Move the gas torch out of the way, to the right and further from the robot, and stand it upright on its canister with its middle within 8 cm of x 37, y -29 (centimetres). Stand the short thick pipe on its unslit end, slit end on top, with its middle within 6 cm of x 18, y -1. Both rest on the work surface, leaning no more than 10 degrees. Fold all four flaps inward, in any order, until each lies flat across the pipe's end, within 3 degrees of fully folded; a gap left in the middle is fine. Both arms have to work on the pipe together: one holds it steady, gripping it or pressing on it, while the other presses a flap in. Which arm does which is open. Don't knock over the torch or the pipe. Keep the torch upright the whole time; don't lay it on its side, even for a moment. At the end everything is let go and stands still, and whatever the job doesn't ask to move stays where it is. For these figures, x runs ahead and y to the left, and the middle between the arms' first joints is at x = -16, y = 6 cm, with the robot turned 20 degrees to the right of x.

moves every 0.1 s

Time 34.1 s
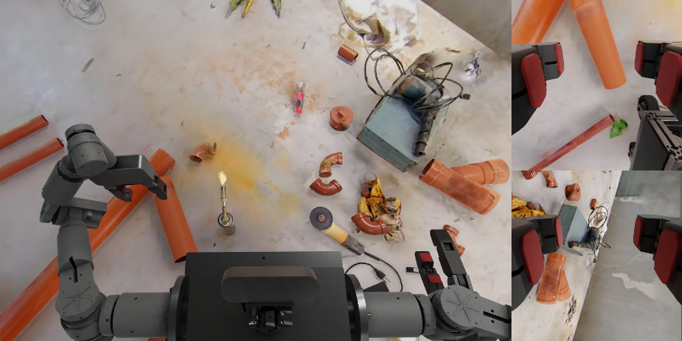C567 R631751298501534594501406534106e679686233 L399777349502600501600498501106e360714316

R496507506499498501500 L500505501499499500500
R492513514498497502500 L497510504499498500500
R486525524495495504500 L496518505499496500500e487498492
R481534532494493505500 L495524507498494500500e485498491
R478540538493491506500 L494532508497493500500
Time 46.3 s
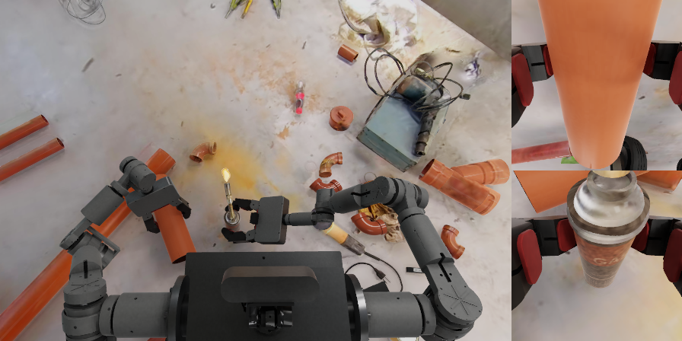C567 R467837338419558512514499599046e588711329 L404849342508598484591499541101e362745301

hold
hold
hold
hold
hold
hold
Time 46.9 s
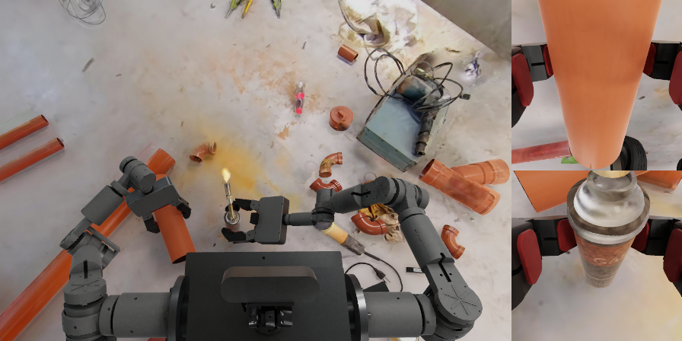C567 R467837338420558512514500599046e590711329 L404849342508598484591499541101e362744302

hold
R508500507500502500490 L503497504502503500490
R515500515500505500490 L505494509503506500490
R528499528500510500490 L509489517506511499490
R537498537500513500490 L511484523508515498490
R543498544500515500490 L513482527510517498490
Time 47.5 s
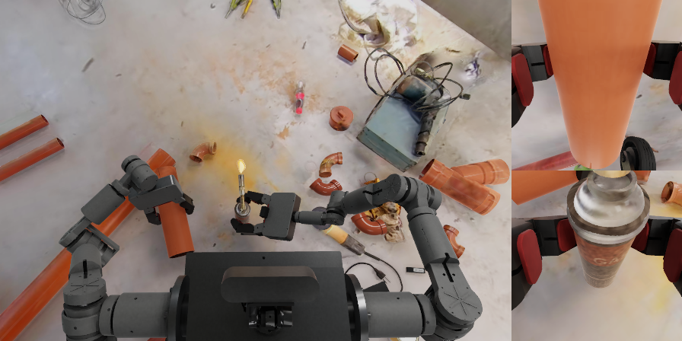C567 R480836350422558524528499596046e598711330 L409844350508599492597494524101e362743303

R546498547500516500490 L515481529511518498490
R547498547500517500490 L515480529511519498490
R547499547500517500490 L515479529511519498490
R546500546500517501490 L515480530511519498490
R546501546500516500490 L515480530511519498490
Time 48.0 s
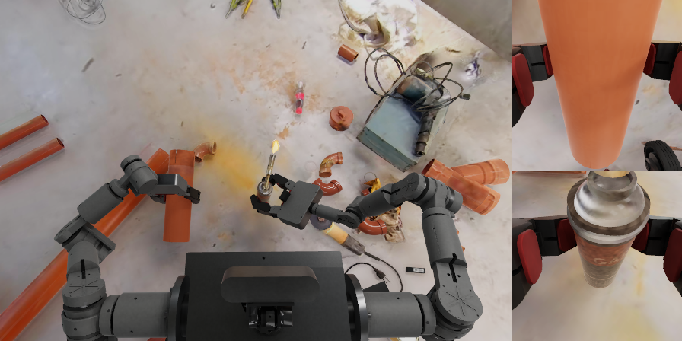C567 R503836374432558546555499583046e610711331 L417834364512599508599489488101e360739305

R546501546500516500490 L515480529511519498490
R547502546500516500490e519503497 L515480529511519498490
R546502546500516500490e518504497 L517481526512518497490
R546503545500516500490 L520482522512518496490
R539507539500514500490 L523483517511518495490
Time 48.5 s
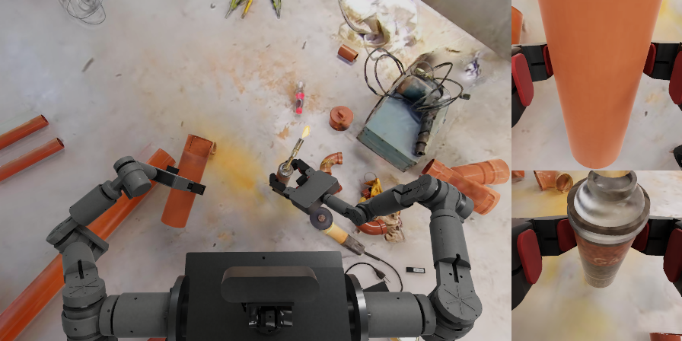C567 R527837397448558563577500564046e617713330 L426824377523595523588490453101e356737303

R533511532500512500490 L524485512511518494490
R518518517500506500490 L528487506512517493490
R505523505 L530488502512516492490
R500519499 L532490495511516490490
R499512499 L535491490511516489490
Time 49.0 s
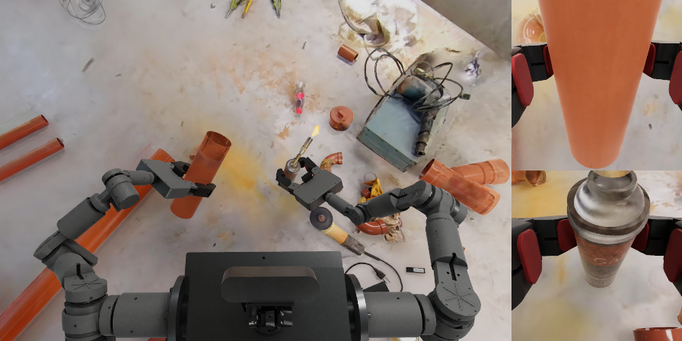C567 R534846403453558567581499558046e617719328 L441817379545584532568492427101e348739292

R499508500 L538493485510514488490
R500507500 L540495479510514487490
R500504499499501500540 L542496474510514485490e487505469
R500501500500501500540 L544498470509513484490e490505472
R500500500500500500540 L545499467508512484490
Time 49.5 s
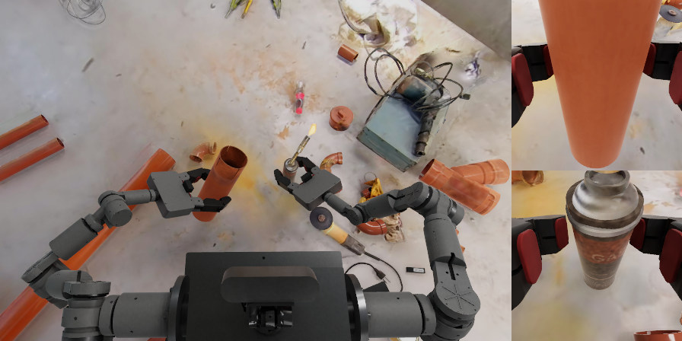C567 R533847405453557568582499557077e616721328 L462815366571563531545493411101e343744276

R500500500500500500531 L546500463507512484490
R500501499500500500540 L547500463507511483490
R500501499500500500512 L547500463507511483490
L548498462507511482490
R500501500500500500506 L549498462507512482490
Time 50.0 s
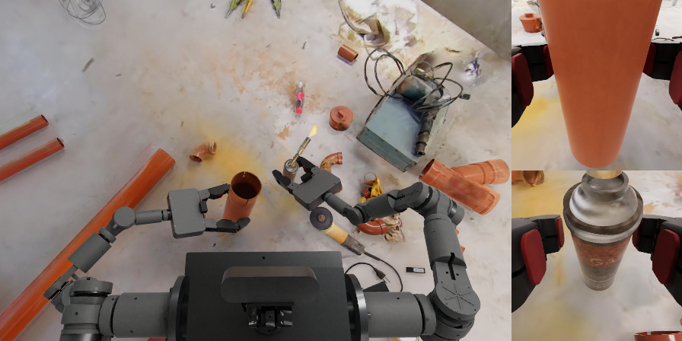C567 R533847404453557567582499557106e617721328 L486817347591535520522497403101e353757267

R505495494 L544500467506510484490
R510488487 L539502470506509486490
R517478476 L523511483504506492490
R525472469 L509518494501502497490
R523462466497499500500 L503516500
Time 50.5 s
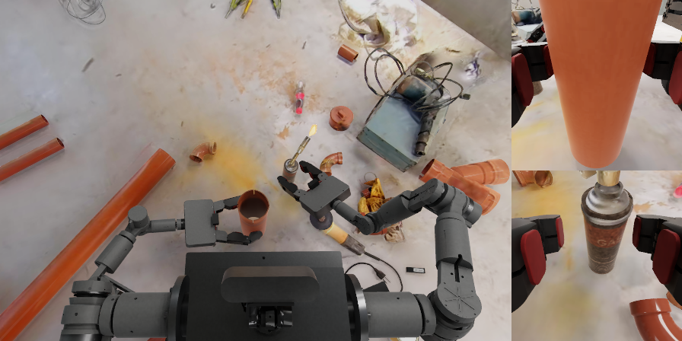C567 R540838392453558566581500558106e625711327 L498823337597520512512502401101e370768267

R519455466495498500500 L501513501
R511447471492497499500 L501509500
R503443475490496499500 L501507501
R500442477489495498500e529425476 L501506500
R499442477489495498500e527429468 L500507500
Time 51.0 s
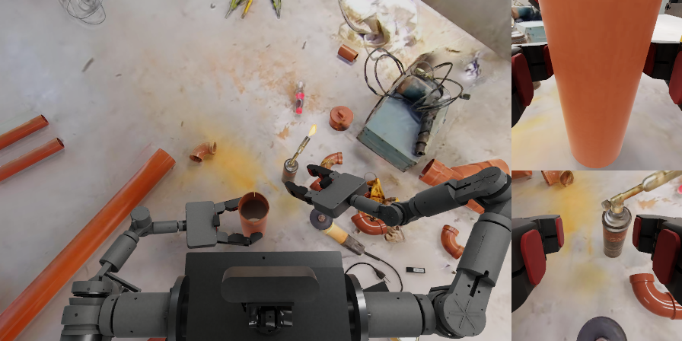C567 R544810377450569552577509563106e640678321 L498828337597520512511502401101e373769268

R496443475488495499500 L500504500
R492443474487495499500
R486445473487494499500
R480447471487494499500
R473453470486494498500
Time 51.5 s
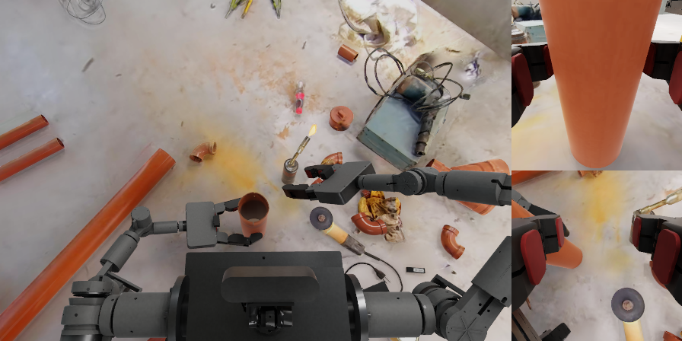C567 R537782362448580529571523566106e642651305 L498829337597520512512502401101e374770269

R467457469486493498500
R460460470486493498500
R458465470486494498500
R459471472487495499500
R463477476489495499500
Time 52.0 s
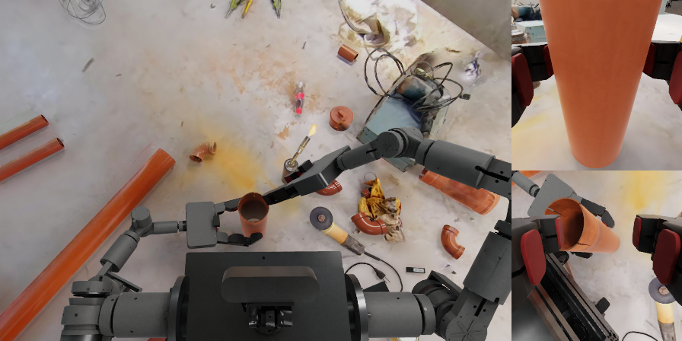C567 R518765349448585506566536567106e627642306 L498828337597520512512502401101e374770269

R474485483492496499500
R484491488495498499500
R492496495
R498499500
hold
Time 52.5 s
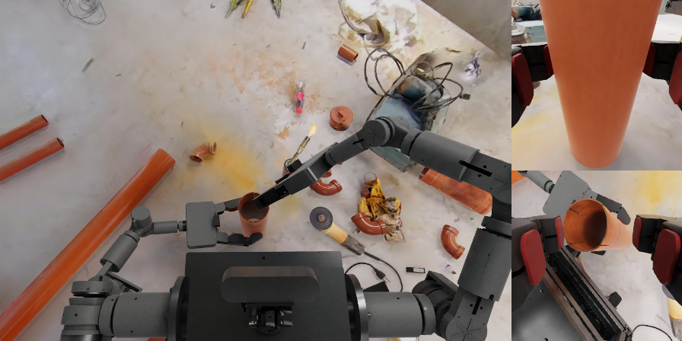C567 R511760344449586497564540566106e619642308 L498828337597520512512502401101e374770269

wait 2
L500501500
L500503500
L500504500
L500504500
hold
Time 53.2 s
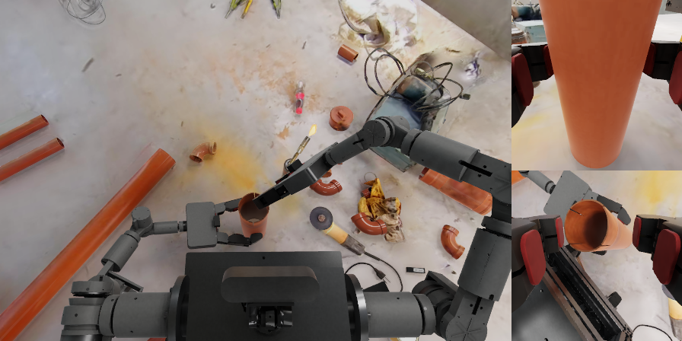C567 R511760344449586497564540566106e619642308 L499830337597520512511502401101e375770269

hold
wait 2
L500502500
L500503500
L500504500
L500504500
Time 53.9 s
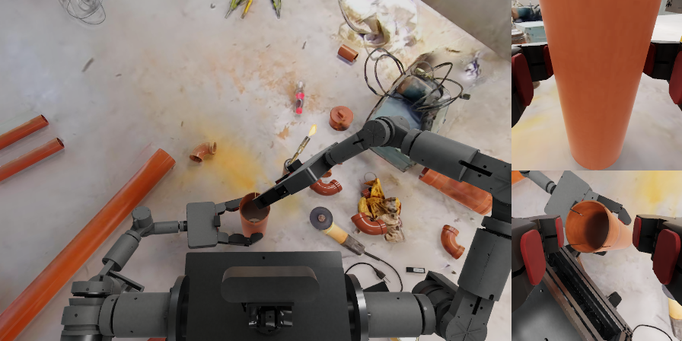C567 R511760344449586497564540566106e619642309 L499829337598519511511502401101e376770270

L500502500
hold
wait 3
R496510498500501501500
R492519496500502501500
R487531493500504502500
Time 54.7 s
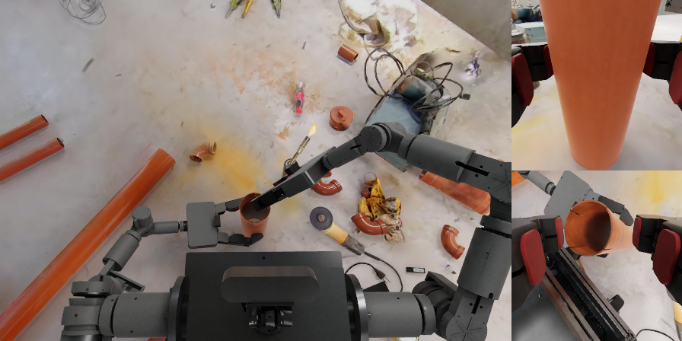C567 R508765343447585498565541564106e618643310 L499829337598519511511503401101e376770270

R483539492500505502500
R481535488502505499500
R479528486504504497500
R477516483506501494500
R475506483508500491500
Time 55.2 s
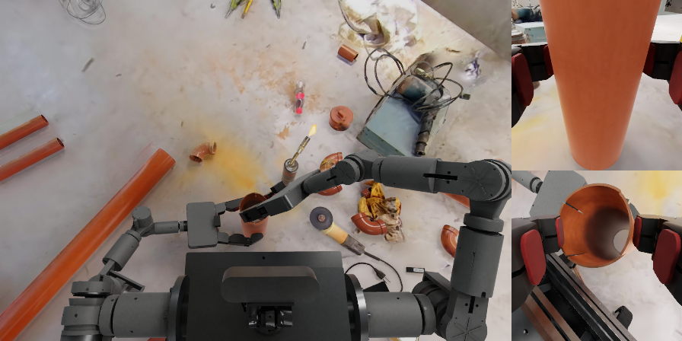C567 R498780337453588507571533562106e602642308 L499829337598519511511503401101e376770270

R479507485511500488500
R480509486512500487500
R482509488511500488500
R483510488510500488500
R487510493507500491500
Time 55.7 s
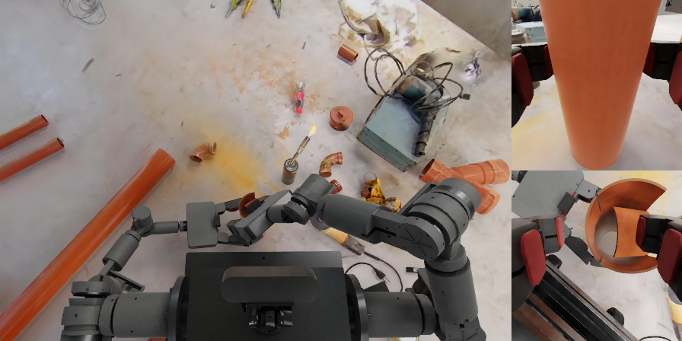C567 R488784330471593524575506565106e569634285 L499829337598519511511502401101e376770270

R491511495504499495500
R496509498
R499507501
R500504500
hold
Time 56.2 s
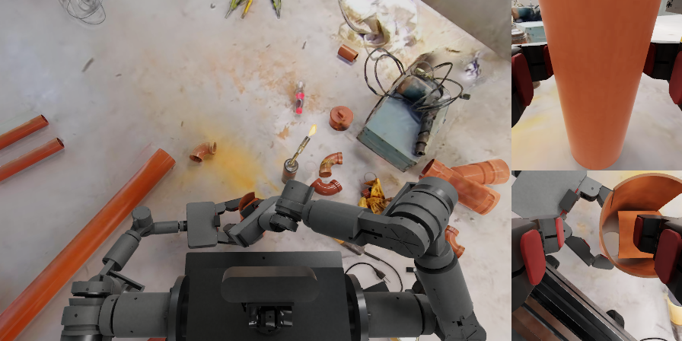C567 R485787329474593526575503566106e564637286 L499829338598519512511502401101e376770270

hold
hold
R500501500
R500502500
hold
hold
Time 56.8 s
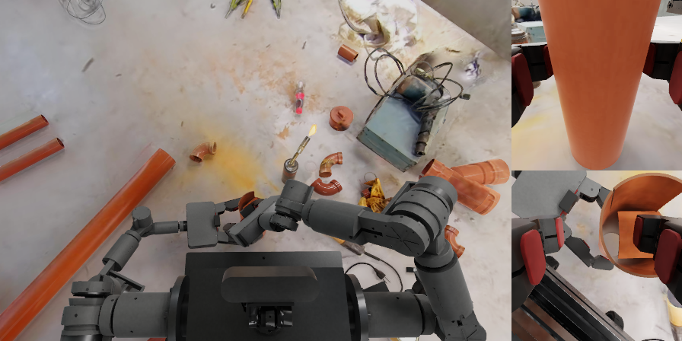C567 R485787330474593526575503566106e565637287 L499830338598519512512501401100e376770270

hold
hold
R504495504
R508489507500501500500
R517491513
R524496518
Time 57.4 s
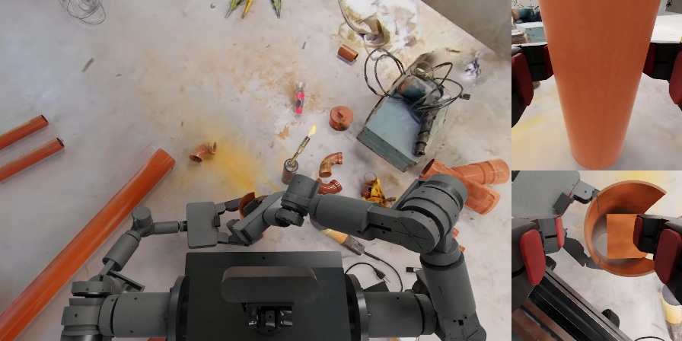C567 R490784333474593526576503566106e569636289 L499830338598519512511503401100e376770270

R525499520
R524500519
R521501519e521503519
R518502519e520504519
R517504518
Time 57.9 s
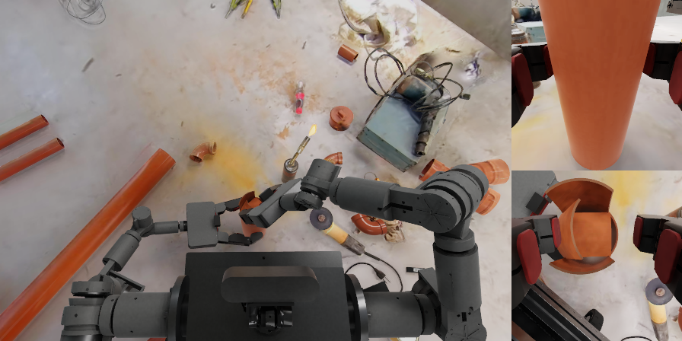C567 R501785343474593526576503565106e579636297 L499829338598519512512502401100e376770270

R516504517
R510505512
R504507507
R501507503
R500506500
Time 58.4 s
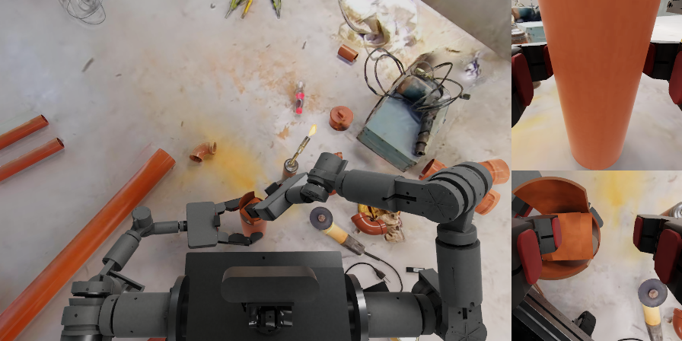C567 R505787348474593526576503565106e582638301 L499829338598519512512502401100e376770270

R499503499
hold
hold
hold
R501491502
R502481504
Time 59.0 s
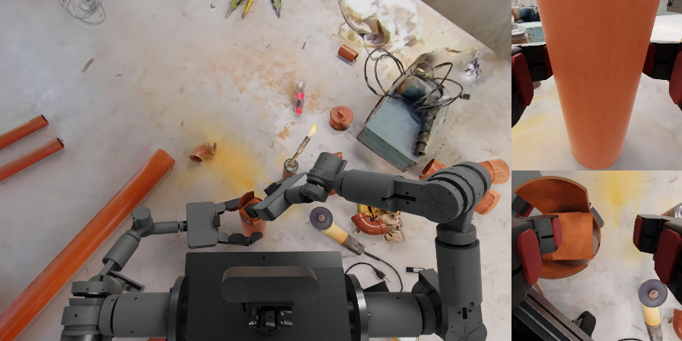C567 R505786348474593526576503565106e582638301 L499830338598519512512502401100e376770270

R500470509
R496460515
R485468527
R477481535
R476501531
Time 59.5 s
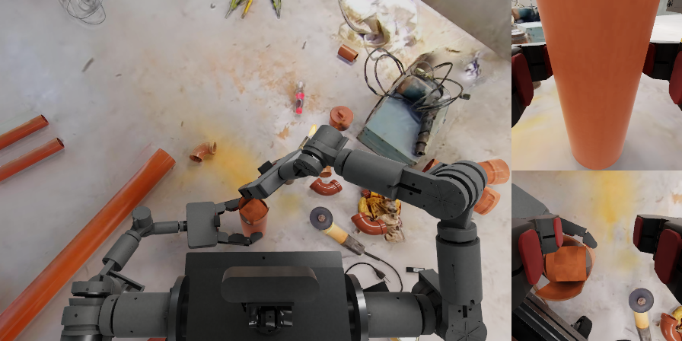C567 R498771362474593527576502565106e584639303 L499830338598519512512503401100e376770270

R479516524
R490529509
R501534497
R512523486
R517509480
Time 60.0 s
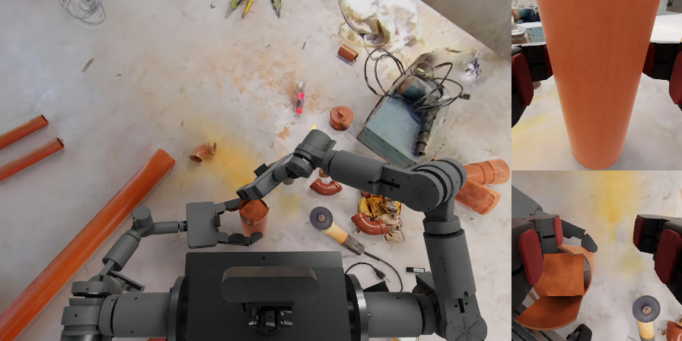C567 R497784361474593526576503565106e580645307 L499830338598519512511503401100e376770270

R518503480
R517505481
R512508488
R506510493
R502508497
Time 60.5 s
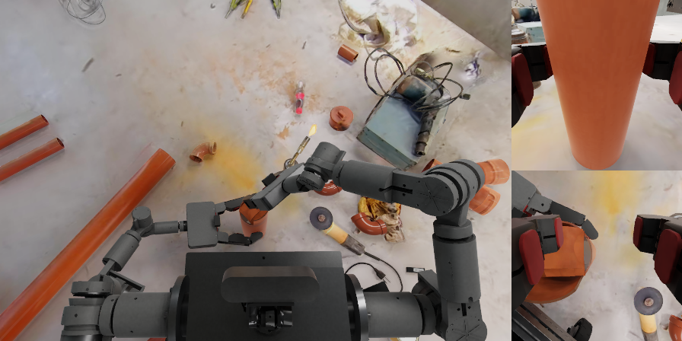C567 R503786355474593527576503565106e583641305 L499830338597519512512502401100e376770270

R500506499
R500504500
Re501503504
hold
hold
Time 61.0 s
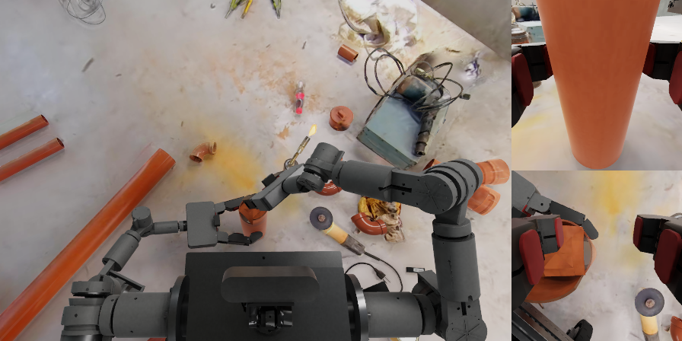C567 R502787355473593527576503565106e583642305 L499830338597519512512501401100e376770270

hold
hold
R503492498500500499500
R505483495
R509470491
R511461489500499499500
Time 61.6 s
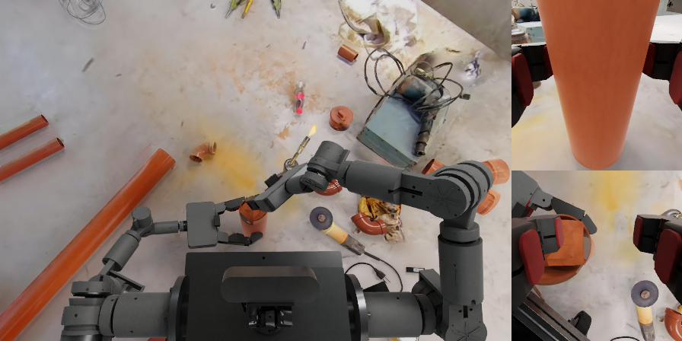C567 R506780352475593526576502565106e587637301 L499830338597519512512502401100e376770270

R520468480
R528478470
R532490463
R534497463
R529510469
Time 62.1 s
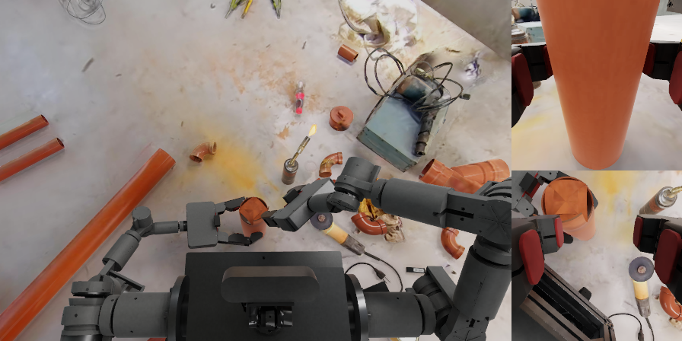C567 R521773335475593526575502566106e598627290 L499830338597519512512502401100e376770270

R522520475
R510529488
R500535499
R488524512
R482512520
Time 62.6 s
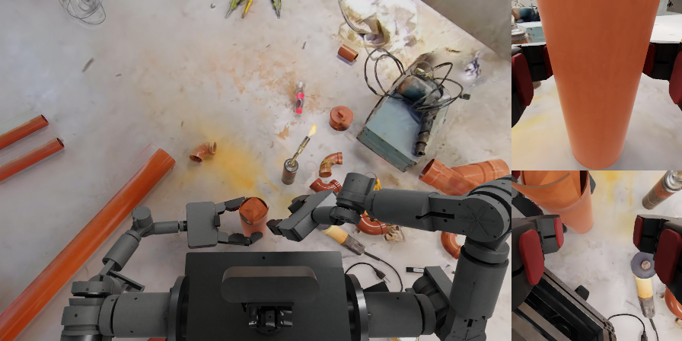C567 R523786334476593526575501566106e592629292 L499830338597519512512502401100e376770270

R479503524
R478500523
R479500522
R480500521
R487503514
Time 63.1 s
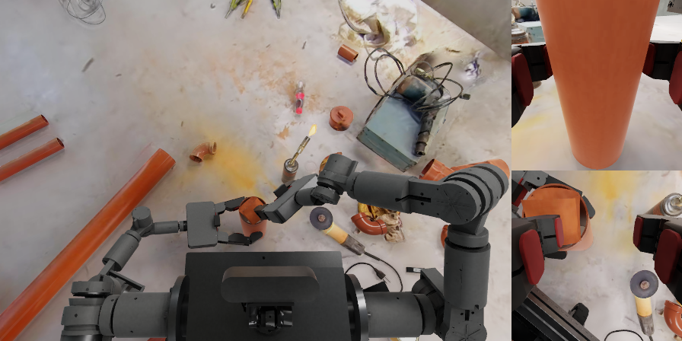C567 R512786346476593527575501566106e587635300 L499830338597519512512502401100e376770270

R493506507
R497507502
R499506500
R500503500
R502502498
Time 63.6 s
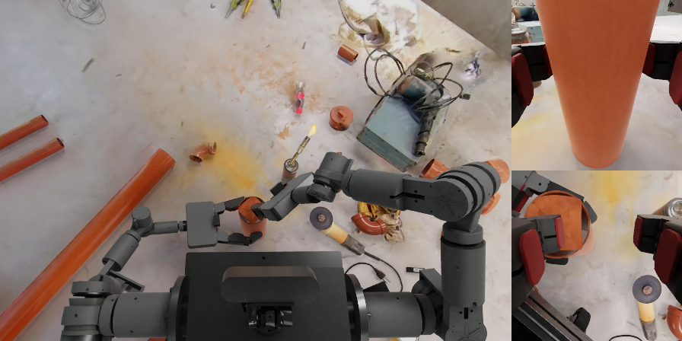C567 R510787348475593527575502566106e586637301 L498830338597519512512502401099e376770270

hold
R503500497
R501499498
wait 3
R500501500
R500503500
R500502500
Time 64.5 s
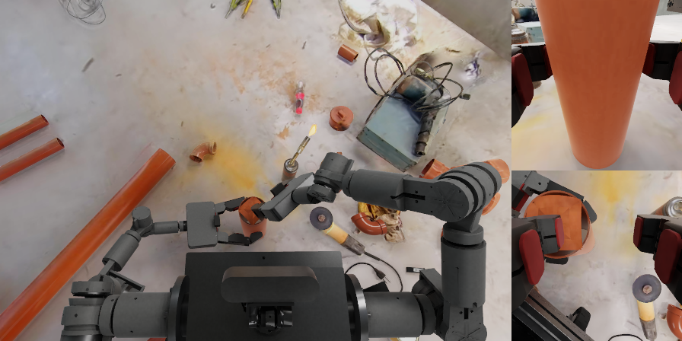C567 R510787347475593527575502566106e586637301 L499830338597519512512502401099e376770270

hold
hold
hold
L500500500500500500520
R501502500 L500500500500500500520
R501502500 L501500500500500500520
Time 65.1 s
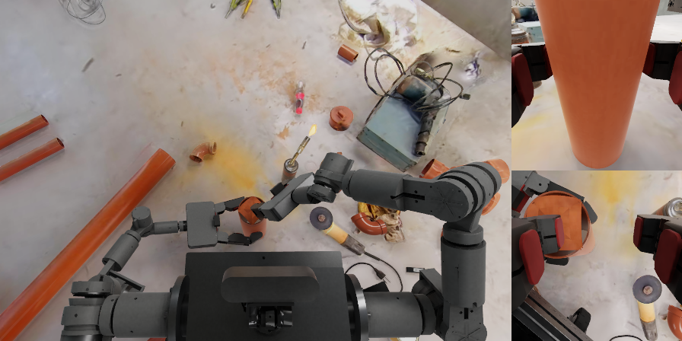C567 R510787348474593527576502566106e586637301 L499830338597519512512502401104e376770270

L501500500500500500506
L493505499499500501500
L486510499499500503500
L483512498500500504500
L481514498500500505500
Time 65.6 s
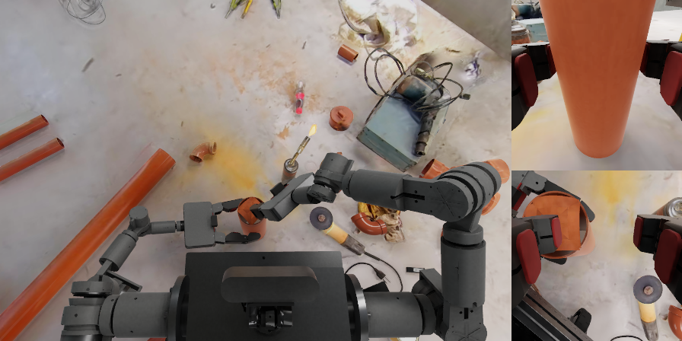C567 R510787348474593527576502565106e586637301 L495832338597522512511503401106e373769269

L479515497499500505500
L478514497499500505500
L471505496499500503500
L463497496
R501492500 L461491496
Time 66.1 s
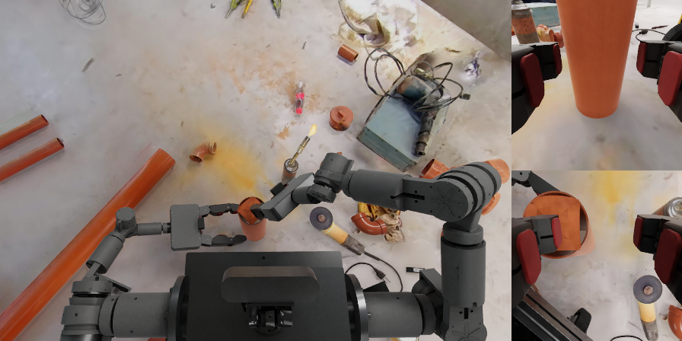C567 R510787347475593526576502565106e587636301 L479836336595528511511502401106e366766267

R501482500 L462488496
R505471499 L471491497
R508461501 L480494498
R512459501 L491497499
R516461500 L498498499
